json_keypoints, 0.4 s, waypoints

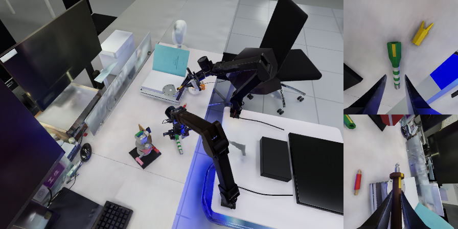R 360 -268 168, 76 44 -47, 59 -17 79, 18. L 315 47 51, 2 -2 -100, -88 -47 -1, 38. Camera 201 627 1023, 16 -60 -79, -97 -26 0
{"right": {"points": [268.1, -320.8, 224.8, 348.6, -264.4, 153.5, 370.7, -270.9, 183.3]}, "left": {"points": [312.2, 49.6, 171.3, 289.1, 33.3, 51.1, 340.6, 60.7, 51.7]}}

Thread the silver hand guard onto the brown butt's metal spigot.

{"right": {"points": [267.0, -320.2, 224.7, 353.0, -265.6, 160.5, 364.7, -269.2, 176.3]}, "left": {"points": [323.4, 39.4, 180.9, 311.1, -11.9, 69.1, 369.0, 0.1, 72.9]}}
